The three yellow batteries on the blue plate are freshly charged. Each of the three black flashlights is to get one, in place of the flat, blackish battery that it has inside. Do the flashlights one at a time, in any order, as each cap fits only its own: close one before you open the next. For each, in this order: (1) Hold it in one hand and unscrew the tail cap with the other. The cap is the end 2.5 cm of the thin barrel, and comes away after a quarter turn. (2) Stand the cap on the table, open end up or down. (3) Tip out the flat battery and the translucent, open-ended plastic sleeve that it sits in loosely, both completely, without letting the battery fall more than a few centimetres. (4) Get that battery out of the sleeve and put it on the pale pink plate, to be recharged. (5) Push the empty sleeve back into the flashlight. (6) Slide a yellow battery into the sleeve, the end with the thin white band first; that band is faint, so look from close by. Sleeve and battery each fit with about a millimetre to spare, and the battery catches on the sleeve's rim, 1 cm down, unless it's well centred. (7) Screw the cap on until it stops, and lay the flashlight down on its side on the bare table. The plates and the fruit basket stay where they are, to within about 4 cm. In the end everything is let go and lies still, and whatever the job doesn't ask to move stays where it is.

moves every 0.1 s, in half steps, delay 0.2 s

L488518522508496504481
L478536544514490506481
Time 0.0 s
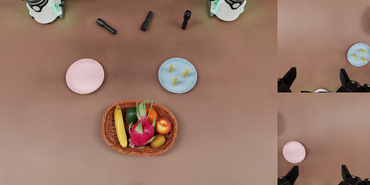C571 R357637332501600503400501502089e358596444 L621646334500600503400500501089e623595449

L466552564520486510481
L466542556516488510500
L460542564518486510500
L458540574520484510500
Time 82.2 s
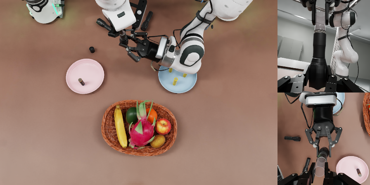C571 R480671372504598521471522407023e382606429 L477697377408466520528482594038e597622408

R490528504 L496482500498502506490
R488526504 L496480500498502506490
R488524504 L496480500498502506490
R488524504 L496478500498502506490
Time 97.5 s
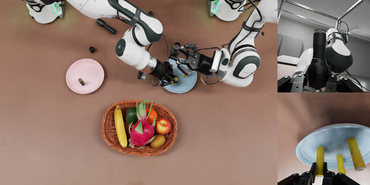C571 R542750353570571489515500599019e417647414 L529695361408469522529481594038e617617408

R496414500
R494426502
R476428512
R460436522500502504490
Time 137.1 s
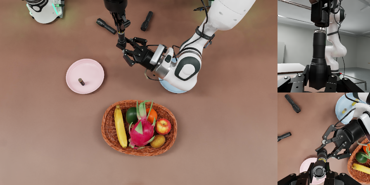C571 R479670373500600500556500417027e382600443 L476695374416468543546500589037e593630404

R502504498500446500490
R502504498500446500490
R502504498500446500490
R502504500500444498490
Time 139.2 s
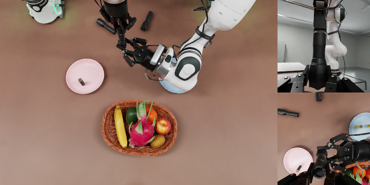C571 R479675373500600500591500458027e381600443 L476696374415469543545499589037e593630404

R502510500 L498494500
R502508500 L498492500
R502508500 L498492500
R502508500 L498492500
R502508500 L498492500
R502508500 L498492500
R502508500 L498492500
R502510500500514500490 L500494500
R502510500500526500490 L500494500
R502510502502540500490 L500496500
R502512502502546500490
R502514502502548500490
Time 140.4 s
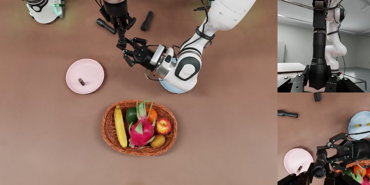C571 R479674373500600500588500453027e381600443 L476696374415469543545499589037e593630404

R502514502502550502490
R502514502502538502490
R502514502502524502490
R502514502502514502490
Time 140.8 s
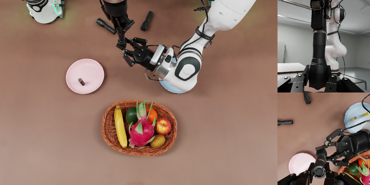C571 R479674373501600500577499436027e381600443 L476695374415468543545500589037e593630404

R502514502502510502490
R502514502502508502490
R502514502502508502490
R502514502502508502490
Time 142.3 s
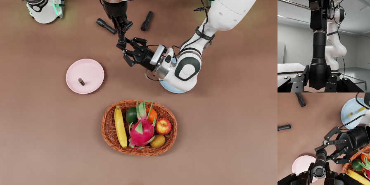C571 R479674373501600499568499426027e381600443 L476695374416468543546500589038e593630404

R502514502504550502490
R502514502504536502490
R502514502504524502490
R502514502504514502490
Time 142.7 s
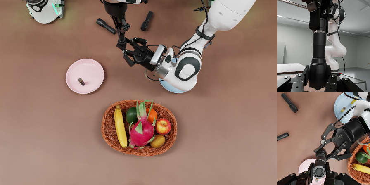C571 R479674373501600499550499414027e381600443 L476695374416468543546500589038e593630404

R502514502504510502490
R502514502504510502490
R502514502504508502490
R502514502504508502490
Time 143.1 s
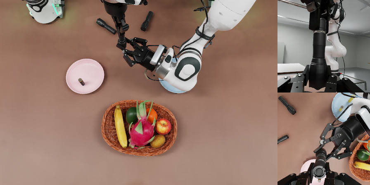C571 R479674373501600499546499411027e381600443 L476695374416468543546500589038e593630404

R502514502504508502490
R502514502504508502490
R502514502504508502490
R502514502504508502490
R502514502504508502490
R502514502504508502490
R502514502504520502490
R502514502504534502490
R502514502504544502490
R502514502504548502490
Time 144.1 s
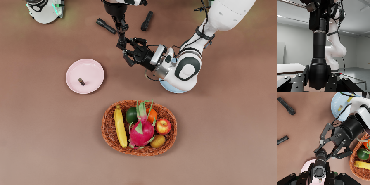C571 R479674373501600499543499410027e381600443 L476695374416468543546500589038e593630404

R502514502504550502490
R502514502504550502490
R502514500506538502490
R502514500506524502490
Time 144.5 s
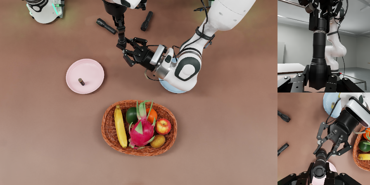C571 R479674373501600499523498403027e381600443 L476695374416468543546500589038e593630404

R504514500506514502490
R504514500506510502490
R504514500506508502490
R504514500506508502490
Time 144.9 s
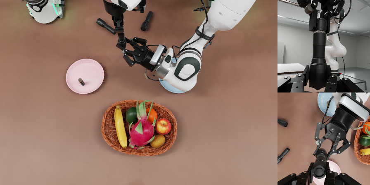C571 R479674373501600498513498401027e381600443 L476695374416468543546500589038e593630404

R504514500506508502490
R504514500506508502490
R504514500506508502490
R504514500506508502490
R504514500506506502490
R504514500506506502490
R504514500506506502490
R504514500506520502490
R504514500506534502490
R504514500506544502490
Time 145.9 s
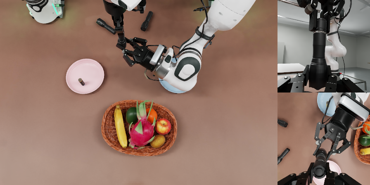C571 R479674373501600498512498401027e381600443 L476695374416468543546500589038e593630404

R504512500506548500490
R504512500506550500490
R504510500506550500490
R504510500506536500490
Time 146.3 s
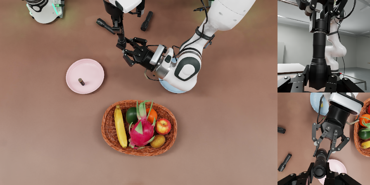C571 R479675373500600498493498400027e381600443 L476695374416468543546500589038e593630404

R504508500506524500490
R504508500506514500490
R504508500506510500490
R504508500506508500490
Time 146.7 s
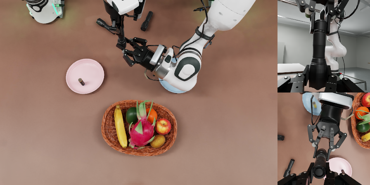C571 R479675373500600498479498402027e381600443 L476695374416468543546500589038e593630404

R504508500506508500490
R504508500506506500490
R506506500504504500490
R506504500
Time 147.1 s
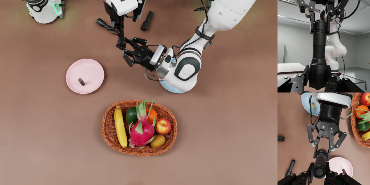C571 R478675373500600499476499403027e382600443 L476695374416468543546499589038e593630404

R506502500 L500496502
R506502500 L500496502
R506502500 L500496502
R506502500 L500496502
R506502500 L500496502
R506502500 L500496502
R506502500 L500496502
R506502500 L500496502
R506502500502544500490 L500496502
R506502500502586500490 L500496502
R506502500502616500490 L500496500
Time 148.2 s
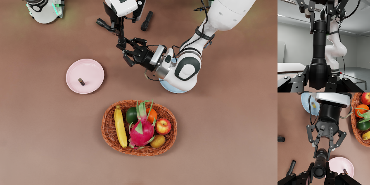C571 R478676373500600500473500404027e382600443 L476696374415468543545499589037e593630404

R506502500502628500490 L500496500
R506502500504632500490
R504504500504636500490
R504504500502636500490
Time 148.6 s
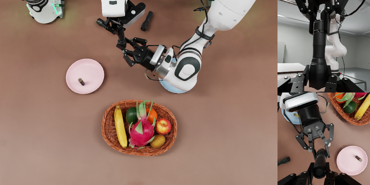C571 R478675373500600499425500434027e382600443 L476696374416468543546499589037e593630404

R504504500502636500490
R504504500502636500490
R504506500502638500490
R504504500502596498490
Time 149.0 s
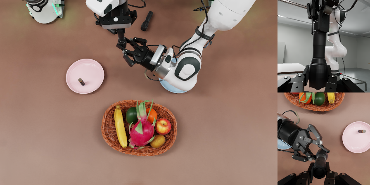C571 R478675373500600500400500501027e382600443 L476695374416468543545499589038e593630404

R504504502502558498490
R506504504502528498490
R506504504500514498490
R506504504500508498490
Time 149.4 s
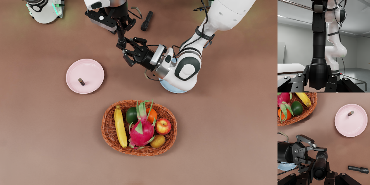C571 R478675372499600500411499545027e382600443 L476695374416468543545499589038e593630404

R506504504500506498490
R506504504500506498490
R506504504
R506504504
R506504506
R506504504
R506504506
R506504504
R506504504500504498531
R506504504500504498531
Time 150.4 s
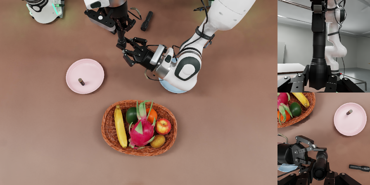C571 R478675372499600500412499548027e382600443 L476695374416468543545499589038e593629404

R506504504500504498531
R508500504500502496521 L500512498
R512488506500500496507 L502528496502498494490
R512482506 L504538496504498494490
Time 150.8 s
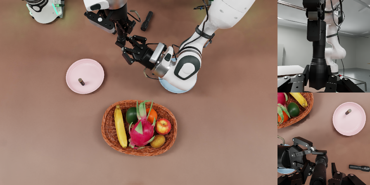C571 R477678372498600501413498549054e382600443 L475691375417467544546502589038e593628404

R508482506 L504538496504498494490
R504482504 L502530496
R502486502 L500520496
R498490502 L500508496
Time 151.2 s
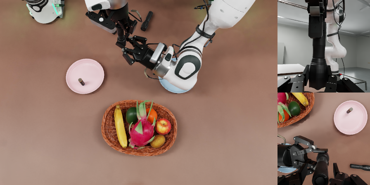C571 R479677373500600501413499549058e382600443 L476693375416468543545500589038e593628404

R496494502
R494498504 L496496498
R494470504 L496494498
R494440502 L496496500
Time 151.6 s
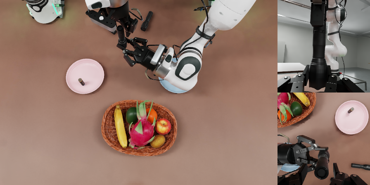C571 R480676373501600500413501549058e382600443 L476696374415468542545499589038e593629404

R496428500
R500414498
R502412498
R504424498
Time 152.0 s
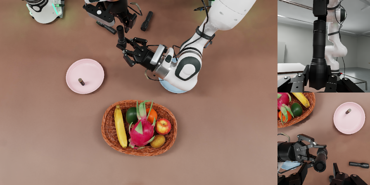C571 R479668373500600501413500549058e382600444 L476695374415468543545500589038e593629404

R506452496
R508480496
R508502494 L510520492492500486490
R508510494 L522540482486500472490
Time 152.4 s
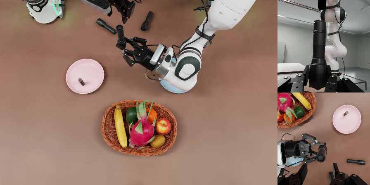C571 R478656374501600500413500549058e382600444 L476695374415468543545500589038e593629404

R508512494 L530552472480500458490
R508510494 L536552468478500452490
R508508494 L536546470476498448490
R506502494 L536542474476498448490
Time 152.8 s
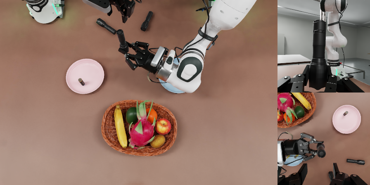C571 R478656374500600500413500549058e382600444 L478703372413482545546501589038e593628405

R504498496 L536544478478498448490
R500496498 L538548482478498448490
R498496498 L540552484480498448490
R496498500 L542554484480498450490
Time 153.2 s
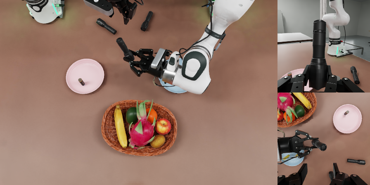C571 R479657373500600501413500549058e383601442 L483711366412512546546502589038e593623409

L544554482480496450490
L546554482478496450490
L546552482478496450490
L546552482478496450490
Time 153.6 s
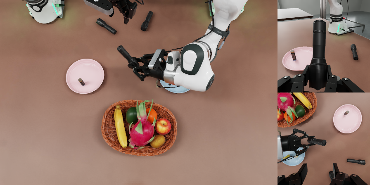C571 R479657373500600501413500549058e383601442 L488721361419540543547502588038e592619414

L546552482480496450490
L546552482480494450490
L546552480480494452490
L544552480478494452490
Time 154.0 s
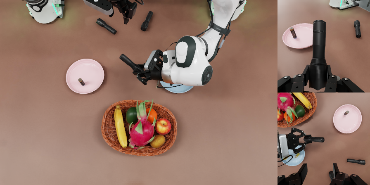C571 R479657373500600501413500549058e383601442 L494730357432564536548501588038e589617418

L544552480478496452490
L544556480478494452490
L542562480478494452490
L542570478478494452490
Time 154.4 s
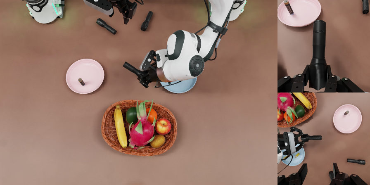C571 R479657373500600501413500549058e383601442 L499738352451583526548501588038e584617422

L538576480482494458490
L532576480486496468490
L524560482490496480490
L518554482496496488490
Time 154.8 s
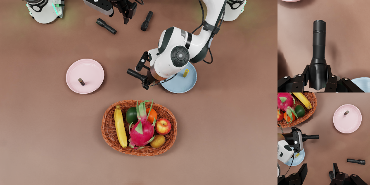C571 R479657373500600501413500549058e383601442 L504747350471595515547500588038e579619425

L514548486498494492490
L512540488500494494490
L510538492500494496490
L508532494
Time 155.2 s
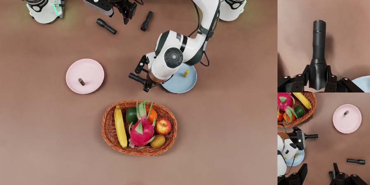C571 R479657373500600501413499549058e383601442 L506754349477596512548500588038e575623424

L506530494
L504524496
L502524496
L502526498e502512484
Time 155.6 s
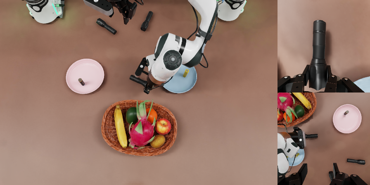C571 R479657373500600501413499549058e383601442 L507758348478597512547500588038e573625423

L500526498e502512484
L500520500
L502516500
L504510498
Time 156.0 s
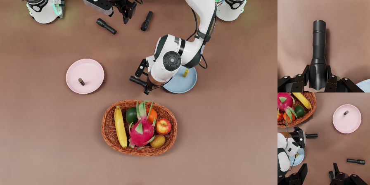C571 R479657373500600501413500549058e383600443 L507760348478597511547500588038e573626422

L504508498
L504508498
L504508500
L504508500
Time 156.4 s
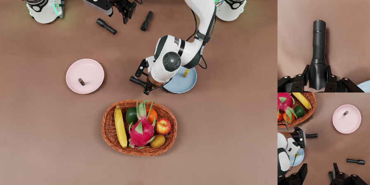C571 R479657373500600501413499549058e383600443 L507761348478597511547500588038e573626422

L502506500
hold
hold
hold
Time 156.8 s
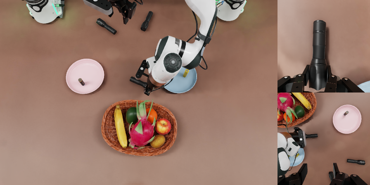C571 R479657373500600501413500549058e383600443 L507762348477597512546500589038e573627421

hold
L500502500500502500523
L500502500500502500523
L500502500500502500523
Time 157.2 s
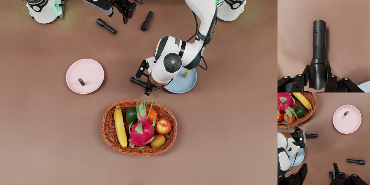C571 R479657373500600501413500549058e383600443 L507762348478597512545500589037e573627421

L500502500500500500516
hold
hold
hold
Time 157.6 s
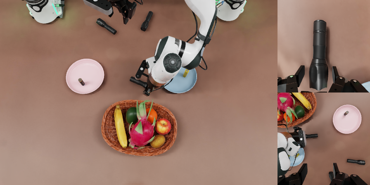C571 R479657373500600501413500549058e383600443 L507762348478597512545500589060e573627421

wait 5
L500454504500502500500
L500410508500506500500
L502394540500520500500
L506390574502534498500
L512414602502542498500
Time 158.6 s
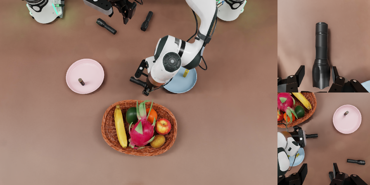C571 R479657373500600501413500549058e383600443 L506758347477597511547501588060e574625422

L516442618500548498500
L520468606500540498500
L522478606502540498500
L522480606500542498500
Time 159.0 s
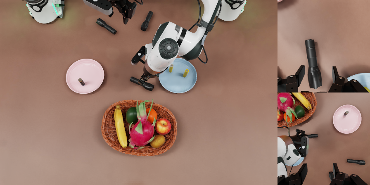C571 R479657373500600501413500549058e383600443 L503746357480597515562501578060e578617428

L520480592500538500500
L518476598500540500500
L518472602500542500500
L518474590500538500500
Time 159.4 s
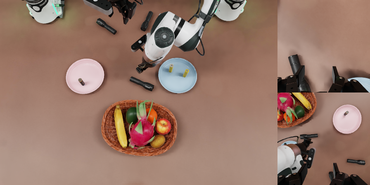C571 R479657373500600501413500549058e383600443 L503745370484597518576500566060e580613432

L518472596500540500500
L520472600500542500500
L522474590502538500500
L522474596502540500500
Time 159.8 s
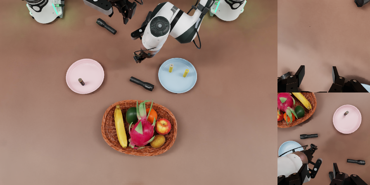C571 R479657373500600501413500549058e383600443 L502744381487597520586501551060e582610436

L522472600502542500500
L522474588500538500500
L520472594500540498500
L522472598500542498500
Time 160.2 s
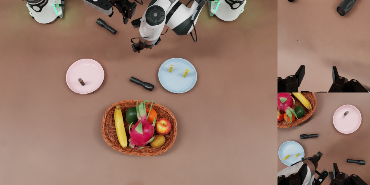C571 R479657373500600501413500549058e383600443 L502742393491597522594501534060e584607440

L522474588500538500500
L522474592500540500500
L524474596500544500500
L524476584500538500500
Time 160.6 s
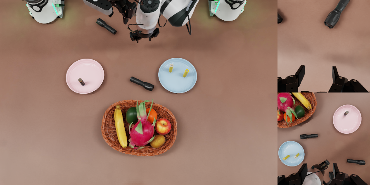C571 R479657373500600501413500549058e383600443 L501740405496597523599501517060e586605444

L522474588500540500500
L524474592500542498500
L524476582500538498500
L524476584500538498500
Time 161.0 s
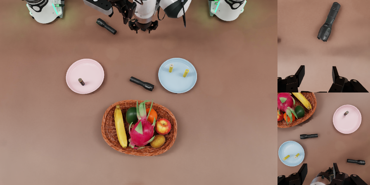C571 R479657373500600501413500549058e383600443 L500738417500597523600501498060e588603448

L524478580500538500500
L524480574500536500500
L526482558500528500500
L526494544500522498500
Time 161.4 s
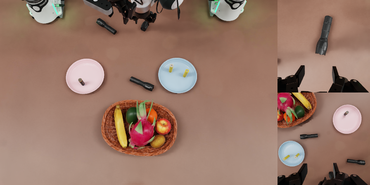C571 R479657373500600501413500549058e383600443 L500737429504597522598500481060e589602451

L526504532502520498500
L526510528502518498500
L524512524500514498500
L520514522500512500500
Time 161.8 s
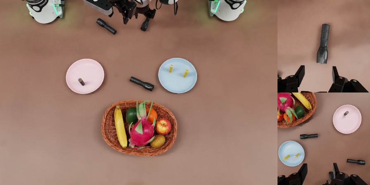C571 R479657373500600501413500549058e383600443 L500737435506597522596500472060e589601453

L516516520500512500500e504500496
L512516518500512500500e502500494
L512518516500512500500
L510516510500508500500
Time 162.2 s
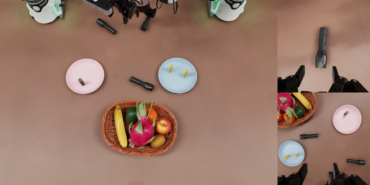C571 R479657373500600501413500549058e383600443 L501738439508597522595500468060e589601453

L510514504500506500500
L512510502
L512506500
L512504498
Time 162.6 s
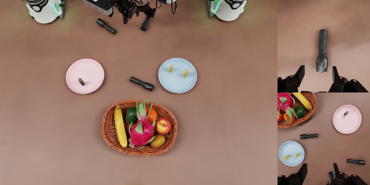C571 R479657373500600501413500549058e383600443 L501740440508597522594500466060e588602452

L510504498
L510504498
L510502500
L508502500
L506500500
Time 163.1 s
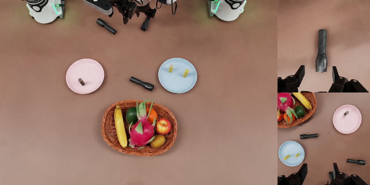C571 R479657373500600501413500549058e383600443 L502741440508597521594500465060e588602452

L504498500
L502496500
L500494500
L500494500
